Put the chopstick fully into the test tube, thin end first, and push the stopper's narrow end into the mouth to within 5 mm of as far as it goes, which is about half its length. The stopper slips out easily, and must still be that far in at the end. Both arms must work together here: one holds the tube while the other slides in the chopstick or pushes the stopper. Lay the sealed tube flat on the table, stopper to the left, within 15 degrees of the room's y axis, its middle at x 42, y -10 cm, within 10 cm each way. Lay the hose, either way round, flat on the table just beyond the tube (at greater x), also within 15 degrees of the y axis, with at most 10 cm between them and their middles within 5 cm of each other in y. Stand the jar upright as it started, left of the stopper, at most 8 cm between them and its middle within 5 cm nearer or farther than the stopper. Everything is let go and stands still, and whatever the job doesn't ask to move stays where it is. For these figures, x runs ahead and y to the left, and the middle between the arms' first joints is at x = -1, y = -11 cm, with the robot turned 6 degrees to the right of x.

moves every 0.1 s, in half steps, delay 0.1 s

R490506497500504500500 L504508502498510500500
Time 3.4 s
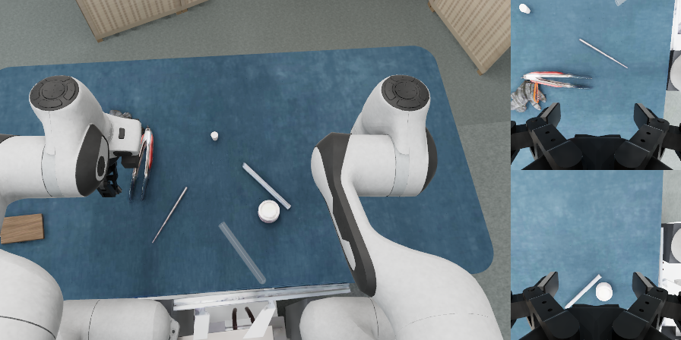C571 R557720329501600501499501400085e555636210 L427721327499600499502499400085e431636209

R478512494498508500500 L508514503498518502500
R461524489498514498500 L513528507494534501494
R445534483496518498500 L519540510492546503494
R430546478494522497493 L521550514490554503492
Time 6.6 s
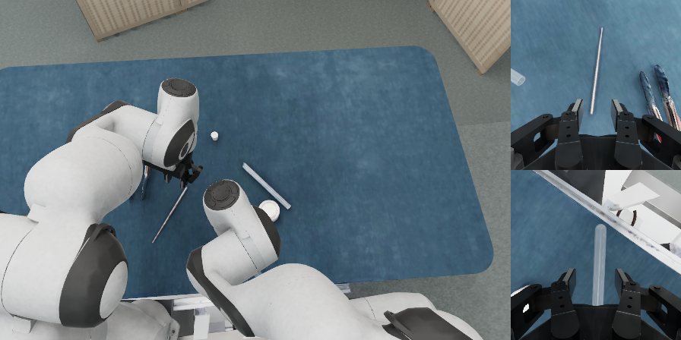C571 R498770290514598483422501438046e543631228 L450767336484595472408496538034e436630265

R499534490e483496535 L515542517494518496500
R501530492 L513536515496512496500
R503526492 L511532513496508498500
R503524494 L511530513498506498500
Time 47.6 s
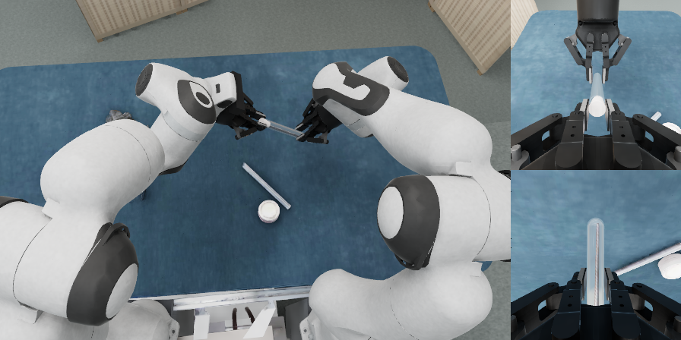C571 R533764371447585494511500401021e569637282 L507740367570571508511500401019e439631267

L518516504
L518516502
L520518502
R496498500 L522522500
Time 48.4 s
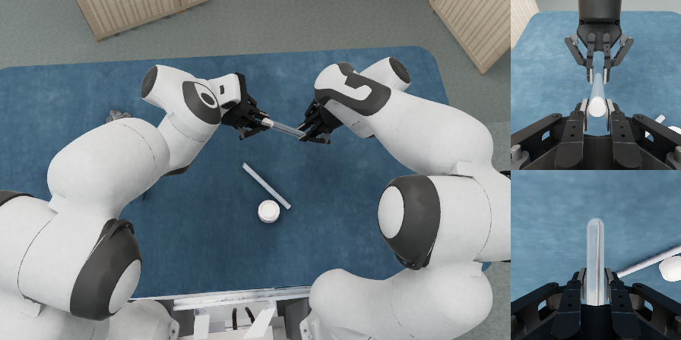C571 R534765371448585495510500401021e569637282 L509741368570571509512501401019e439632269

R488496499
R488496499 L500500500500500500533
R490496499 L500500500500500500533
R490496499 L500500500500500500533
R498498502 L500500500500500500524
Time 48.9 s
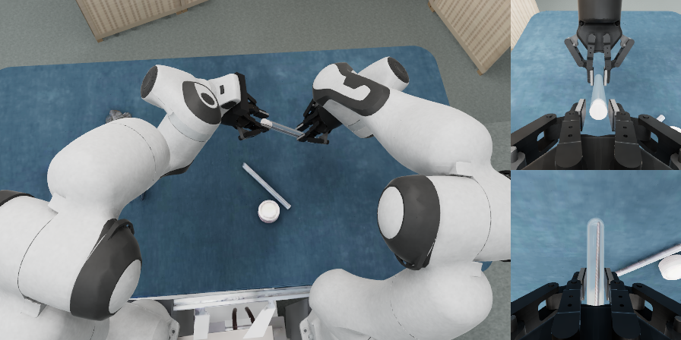C571 R533764371448585494511500401021e569637282 L509741368570571509512501401032e439632269

R508498503 L500500500500500500515
R514500503 L500500500500500500507
R514500503
R514500503
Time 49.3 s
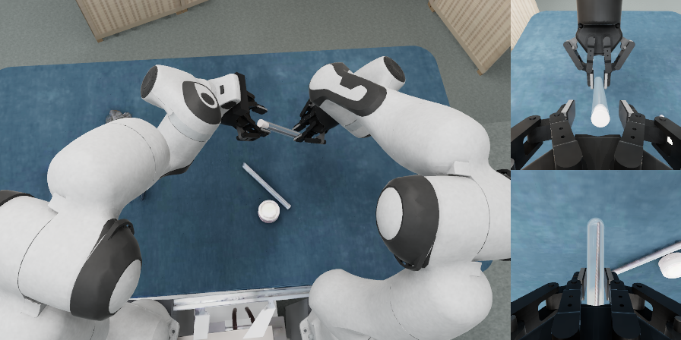C571 R531764370447585493513500401021e569637282 L509741368570571509512501401052e439632269

R514500503
R514500503
R514500503
R512498503
R506498503
L488488499
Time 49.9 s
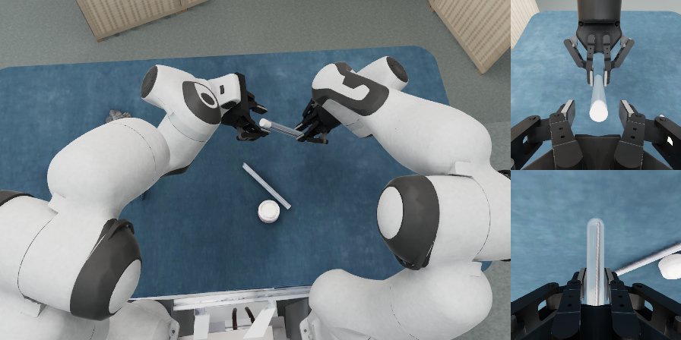C571 R533764371447585494511500401021e569637282 L509741368570571509512501401052e439632269

L476476498
L454456494
L435438488
L439440483
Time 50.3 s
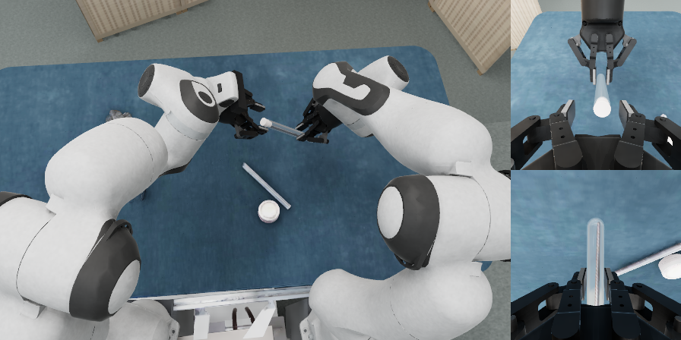C571 R533764371447585494511500401021e569637282 L507740370570570511513502401052e439631268

L426442470
L417450457494502501500
L418458451492502501500
R490502499500500496490 L408466448492502501500
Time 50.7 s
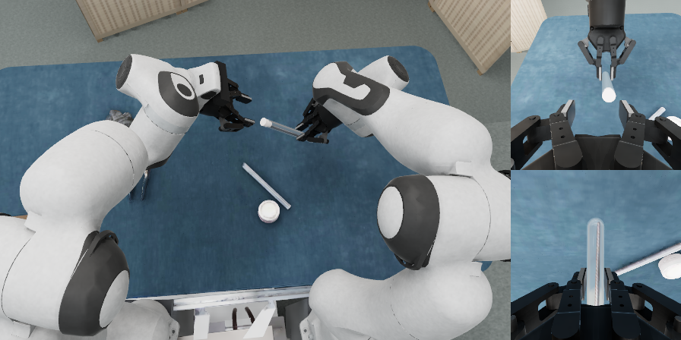C571 R533764371447585494511500401021e569637282 L498732371570570512513504401052e436630263

R482504500501500490490 L404474444492502501500
R474506500501500486490 L399480441492502501500
R478508500503500486490 L422486445494502501500
R466510503504500478490 L420488445494504499500
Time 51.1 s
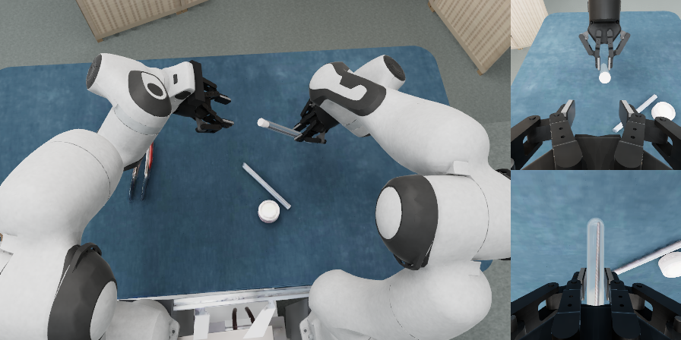C571 R531764371448585493512499401021e568637282 L485729368570570512514503401052e433629256

R460514503507500470490 L419490443496504500500
R448518500507500464490 L407490440496506500500
R456516498507500468490 L422492447496504502500
R454516496507502466490 L420490445496504500500
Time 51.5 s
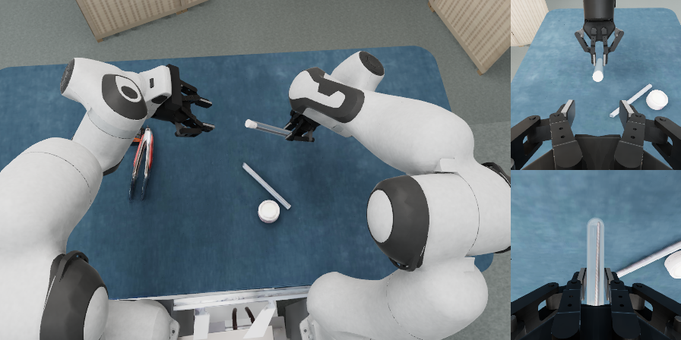C571 R524765372458590493512498401021e565637283 L473728365570570512514503401052e431628252

R458518496509502465490 L421488443496504500500
R456520498509502461490 L411488440496506500500
R464516497509502469490 L426490445496506500500
R458516498509502469490 L425490443496506500500
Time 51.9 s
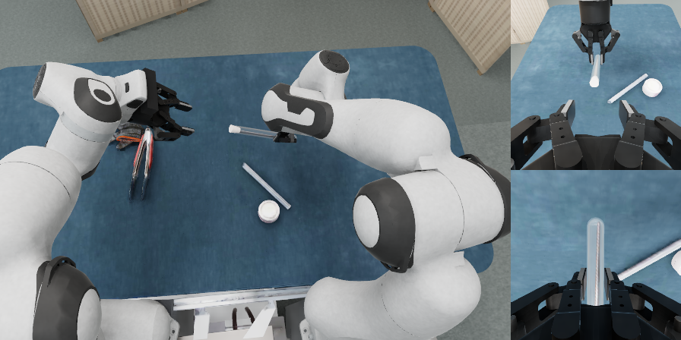C571 R516767371472596494512497401021e560637284 L462727362570570512514503401052e429628249

R455516504511502469490 L423490443494506499500
R449516508511502465490 L413490440494506499500
R455512510510500475490 L430492446494504499500
R445514513508500475490 L426490445
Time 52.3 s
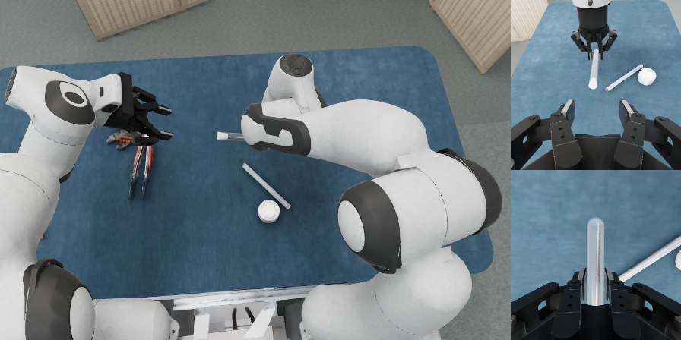C571 R510769370488599496511498401021e555638285 L450726359570571512514503401052e428628246

R445518513506500472490 L427490444496504500500
R439524515507500468490 L417490441496506500500
R447522513504500474490 L434490448496506498500
R443532513504500474490 L430488448496504498500
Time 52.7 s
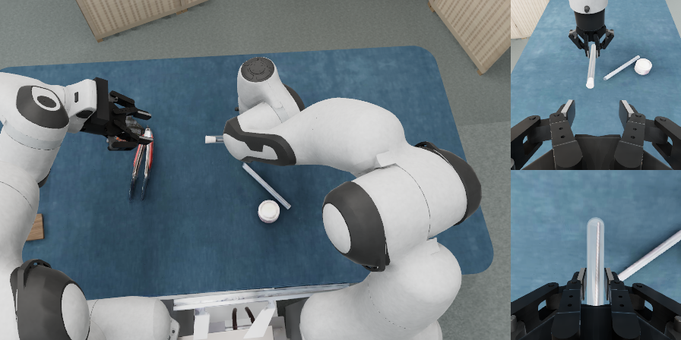C571 R502770370503600500512499401021e550639288 L438726355569571512514503401052e426628245

R444540515504500472490 L426488449494506497500
R440548517505500468490 L416486449494506499500
R448544516504500476490 L432486454494506499500
R459552515503500484490 L430488456494506497500
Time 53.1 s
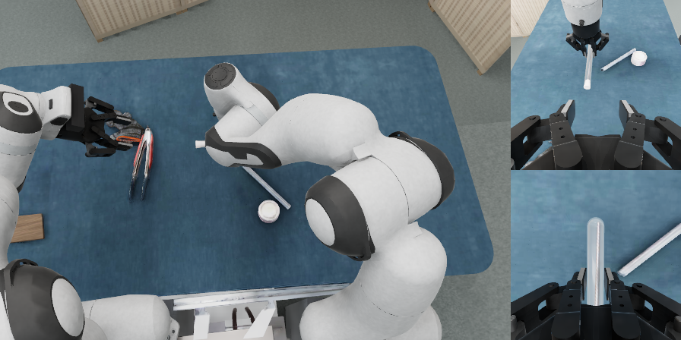C571 R495774370517599501511499401021e544643292 L427725351569571513514504401052e425628244

R477554516503500492490 L434490456494506497500
R490554517 L433492458494506497500
R493550515 L437494460492506497500
R491538515 L457496466492506497500
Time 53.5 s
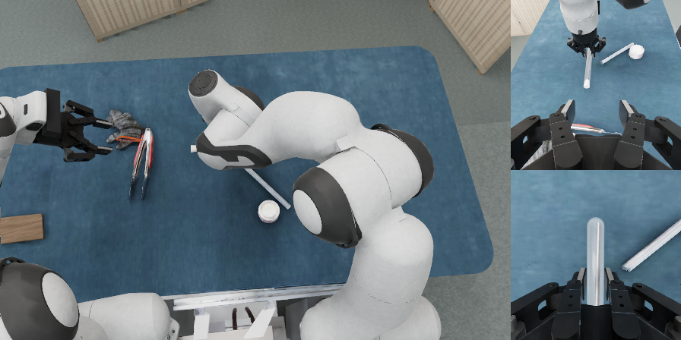C571 R492780370522598501511498401021e541647297 L417724348569571514515505401052e424628243

R485534513 L465498467492506497500
R483528513 L473498470492506497500
R483528511 L473498468492508497500
R483526511 L475496468492506497500
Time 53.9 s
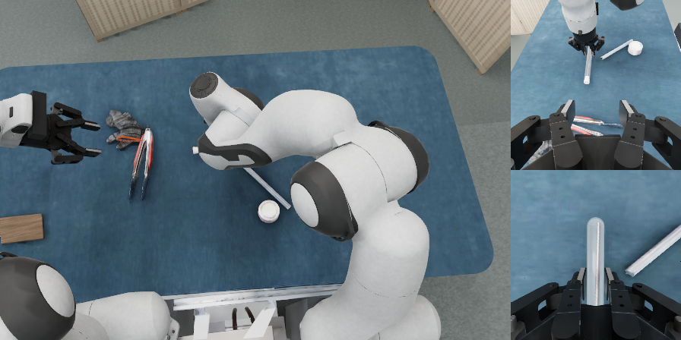C571 R493784370523597500510497401021e540649300 L412723347569571514515505401052e423628244

R483526511 L475496470492506497500
R483524513 L478496470492506497500
R483526513 L484498471492506497500
R483528513 L490498473492506497500
